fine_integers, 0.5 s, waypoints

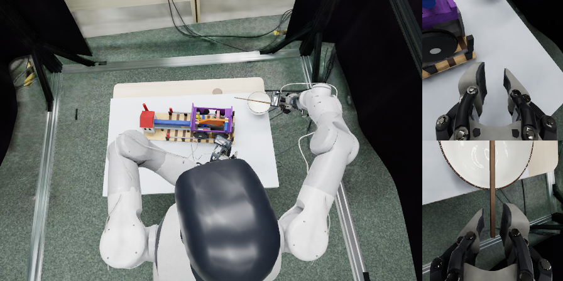R 586 -343 71, 34 44 -83, 94 -24 26, 22. L 358 -106 87, 64 -59 -49, -55 -80 25, 24. Camera 9 16 1235, 33 -2 -94, -5 -100 0
58650,-34278,7093,-22227,-18574,-8554,2206,35819,-10597,8730,22910,-5272,11891,2359

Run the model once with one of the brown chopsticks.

58793,-34157,6783,-22238,-18575,-8555,2198,35797,-10592,8723,22912,-5272,11890,2368
